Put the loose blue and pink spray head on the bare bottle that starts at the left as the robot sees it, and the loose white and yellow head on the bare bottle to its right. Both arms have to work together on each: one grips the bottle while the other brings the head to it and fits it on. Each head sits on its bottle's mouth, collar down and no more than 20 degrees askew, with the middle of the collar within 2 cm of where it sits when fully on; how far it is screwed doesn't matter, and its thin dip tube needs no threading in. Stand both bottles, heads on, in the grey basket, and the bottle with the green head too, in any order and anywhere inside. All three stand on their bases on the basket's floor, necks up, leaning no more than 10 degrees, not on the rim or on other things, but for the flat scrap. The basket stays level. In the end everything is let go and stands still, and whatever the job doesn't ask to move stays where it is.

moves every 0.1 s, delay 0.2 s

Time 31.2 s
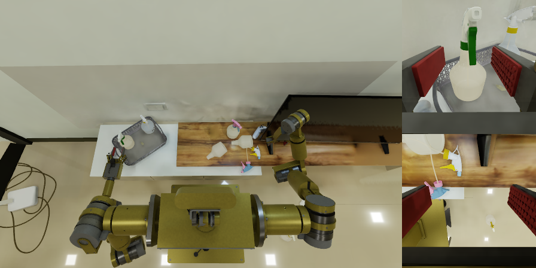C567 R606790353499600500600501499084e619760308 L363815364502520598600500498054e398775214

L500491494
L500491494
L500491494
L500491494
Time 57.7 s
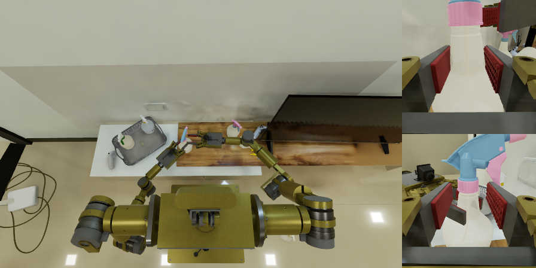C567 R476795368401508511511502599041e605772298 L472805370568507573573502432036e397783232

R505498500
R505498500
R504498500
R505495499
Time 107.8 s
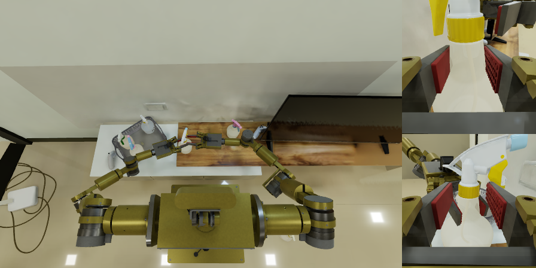C567 R475796368401504510510500600041e606769301 L473805369590521538539499408035e347764279

R505499500
R505498500
R505498500
R504498500
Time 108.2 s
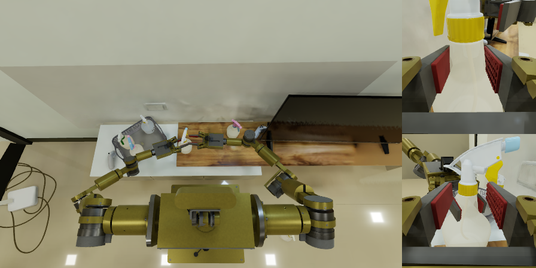C567 R477796368401504510510500599041e609770301 L473805369590521538539499408035e347764279

R504495499
R506493499
R506493500
R506493500
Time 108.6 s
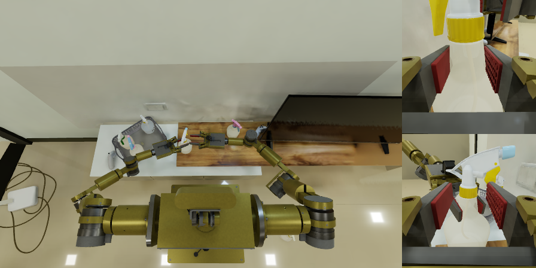C567 R480794367401504510510500599041e611770300 L473805369590521538539499408035e347764279

R503496499
hold
hold
hold
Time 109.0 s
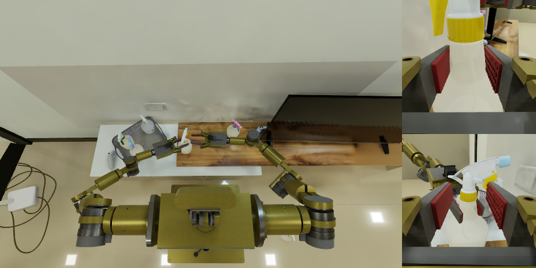C567 R481791367401504510510500599041e614769300 L473805369590521538539499408035e347764279

L501497504501499499490e503503498
L504487513504495497490e512513490
L504474526506489494490e524525478
L494469535507482492490e536532466
L476471542507476492490e546534455
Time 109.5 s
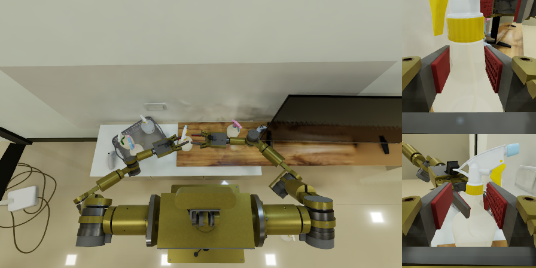C567 R481791367401504510510500599041e614769300 L474801373588516544544502410035e351768275

L453482543504472493490e554531448
L430497537501468496490e560524443
L409514525497466499490e561515441
L402530507494467501490e558506444
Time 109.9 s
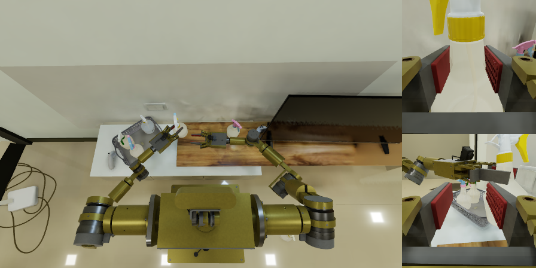C567 R481791367401504510510500599041e614769300 L460791392566503575575504434036e370780256

L408537492492471503490e551499454
L427536483491479503490e538495465
L455524486494488502490e522496480
L483510493498495502490e509498492
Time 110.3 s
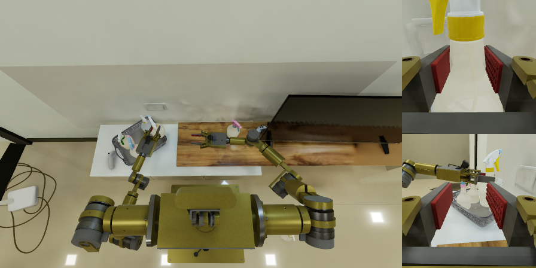C567 R481791367401504510510500599041e614769300 L421803394527512596596503473036e392784235

L497502498
hold
hold
hold
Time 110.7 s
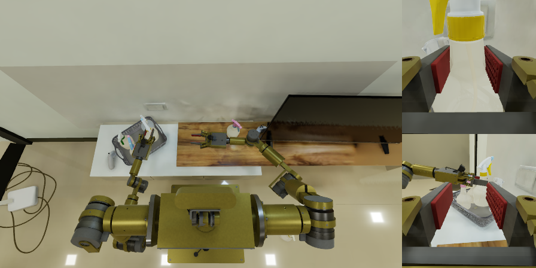C567 R481791367401504510510500599041e614769300 L413807392519516597598505480036e397783231

L500504500
L500509500
L500510500
L500510500
L500510501
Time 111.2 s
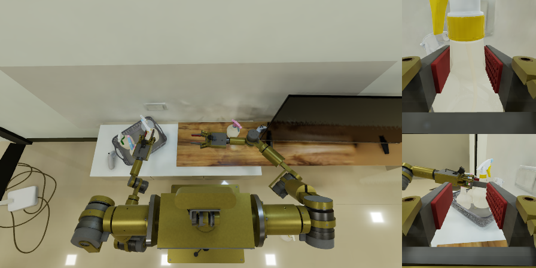C567 R481791367401504510510500599041e614769300 L413809392519516597598504480036e398783231

L500510501
L499509500
L499509500
L500510500
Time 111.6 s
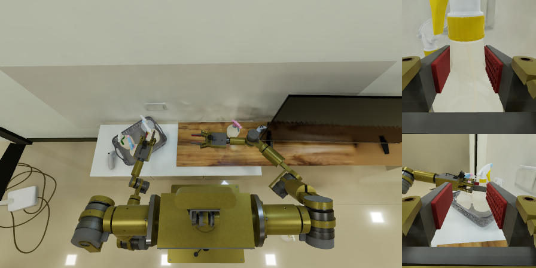C567 R481791367401504510510500599041e614769300 L413813392519516597598504480036e401783232

L500510500
L500510501
L500510501
L499510500
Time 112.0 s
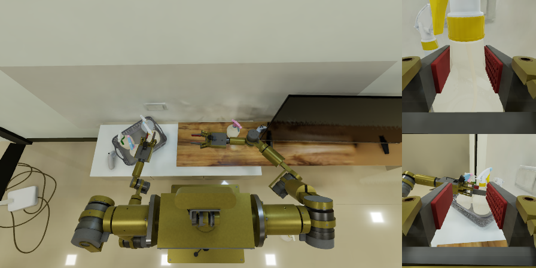C567 R481791367401504510510500599041e614769300 L413818392519516597598504480036e403783233

L499510500
L500510500
L500510500e497501503
L500510500e496501503
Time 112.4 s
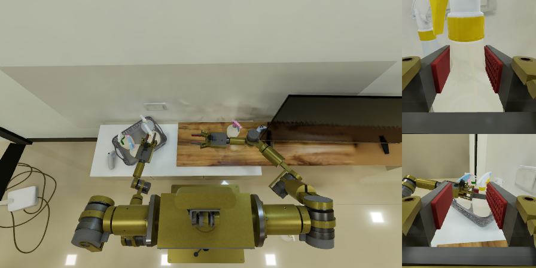C567 R481791367401504510510500599041e614769300 L413823392519516597598504480036e406783234

L500509501
L500507501
L500504500
L500503500
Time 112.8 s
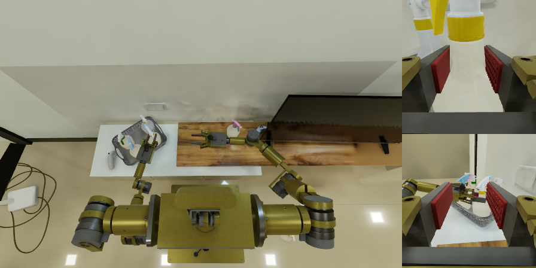C567 R481791367401504510510500599041e614769300 L413827392519516597598504480036e406784236

L500503500
L500503500
L500503500
L500502500500500500520e495501501
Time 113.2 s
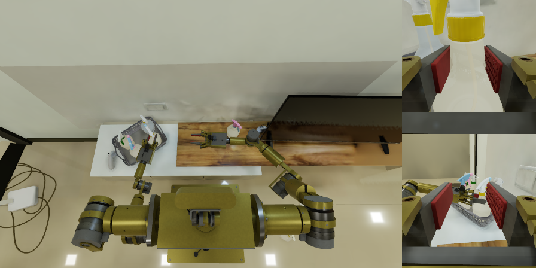C567 R481791367401504510510500599041e614769300 L413828392519516597598504480036e406784236

L500501501500500500520e494501500
L500500500500500500519
L500499500500500500509
hold
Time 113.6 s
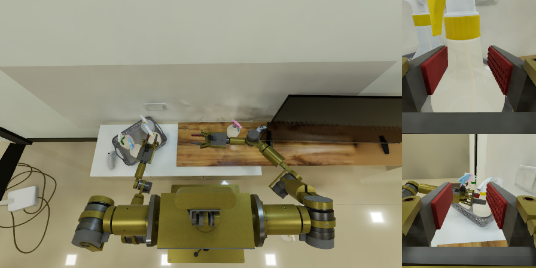C567 R481791367401504510510500599041e614769300 L413828392519515597598504480049e405784237

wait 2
L499499496
L498498491
L498498489
L499498490
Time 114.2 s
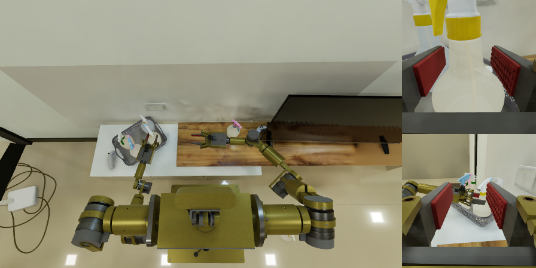C567 R481791367401504510510500599041e614769300 L413828392519516597598504480053e405784236

L499498490
L498498490
L498496491
L499495491
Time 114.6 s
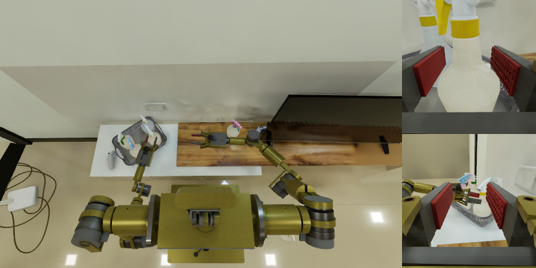C567 R481791367401504510510500599041e614769300 L412827387519516597598504480053e404783232

L499493492
L499492493e492497490
L499493493
L499493493
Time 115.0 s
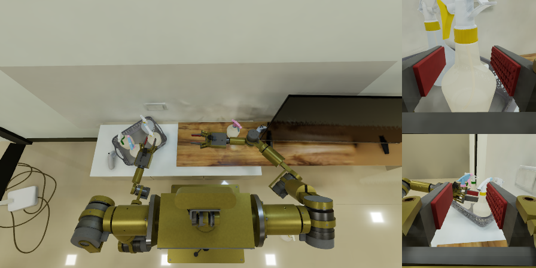C567 R481791367401504510510500599041e614769300 L411824383519516597598504480053e403781227

L499492494
L499492493
L499492493
L499492493
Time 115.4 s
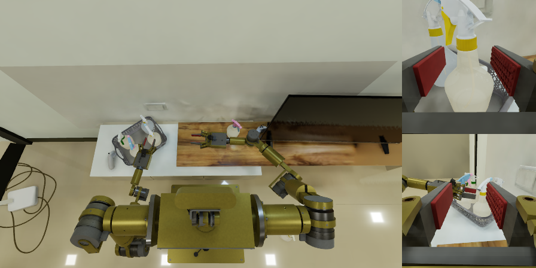C567 R481791367401504510510500599041e614769300 L411821381519516597598504480053e401780224

L499492494
L500493494
L500496496
hold
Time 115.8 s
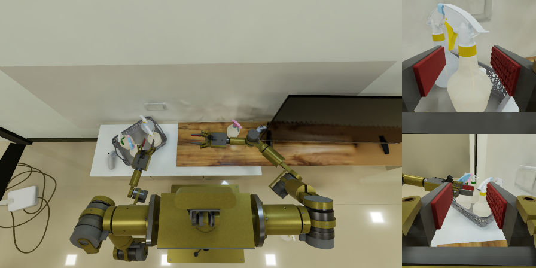C567 R481791367401504510510500599041e614769300 L410817378519516597598504480053e400779220

hold
hold
hold
hold
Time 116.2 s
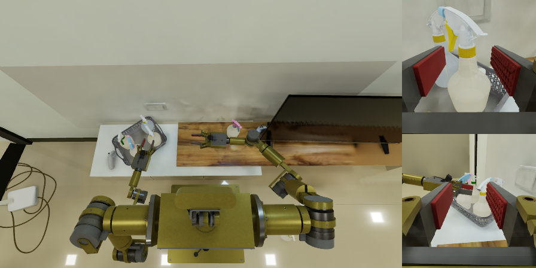C567 R481791367401504510510500599041e614769300 L410817377519516597598504480053e400778219

hold
hold
hold
hold
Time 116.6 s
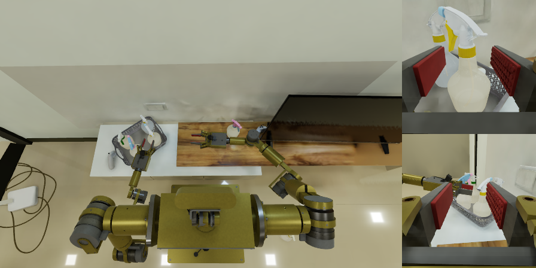C567 R481791367401504510510500599041e614769300 L410817377519516597598504480053e400778219

hold
hold
hold
hold
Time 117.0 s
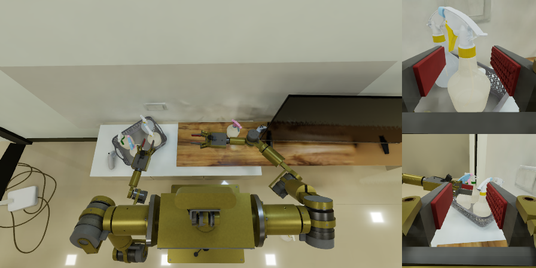C567 R481791367401504510510500599041e614769300 L410817377519516597598504480053e400778219

done
